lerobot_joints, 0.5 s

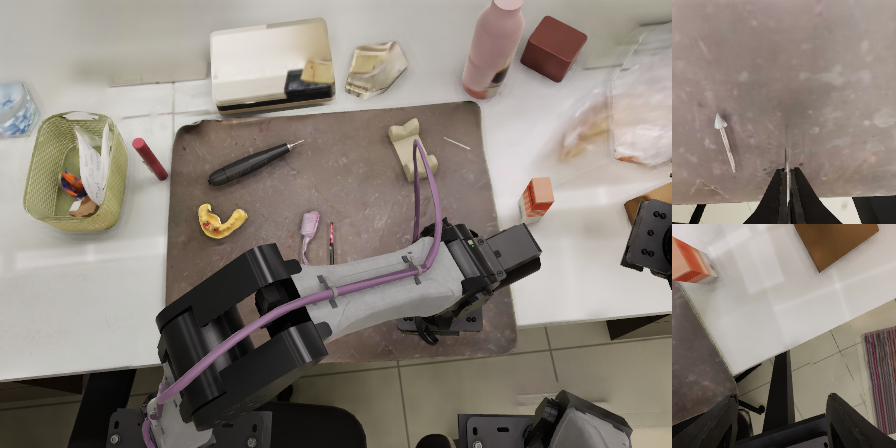R joints -25 66 66 -76 -1 -5, 199 -318 214, 23 -8 -97, -34 -94 0, 46. L joints -63 115 77 -52 0 -63, 161 -91 40, -1 0 -100, -1 -100 0, 1. Camera -3 -5 861, 34 5 -94, 2 -100 -5
{"right_j1.pos": -25.2, "right_j2.pos": 66.4, "right_j3.pos": 66.3, "right_j4.pos": -76.1, "right_j5.pos": -1.4, "right_j6.pos": -5.0, "right_grip.pos": 51, "left_j1.pos": -63.0, "left_j2.pos": 114.8, "left_j3.pos": 76.6, "left_j4.pos": -52.1, "left_j5.pos": 0.3, "left_j6.pos": -62.7, "left_grip.pos": 1}

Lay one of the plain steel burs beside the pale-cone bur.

{"right_j1.pos": -25.2, "right_j2.pos": 66.4, "right_j3.pos": 66.3, "right_j4.pos": -76.1, "right_j5.pos": -1.4, "right_j6.pos": -5.0, "right_grip.pos": 51, "left_j1.pos": -62.7, "left_j2.pos": 117.6, "left_j3.pos": 73.3, "left_j4.pos": -45.8, "left_j5.pos": -0.2, "left_j6.pos": -63.9, "left_grip.pos": 0}
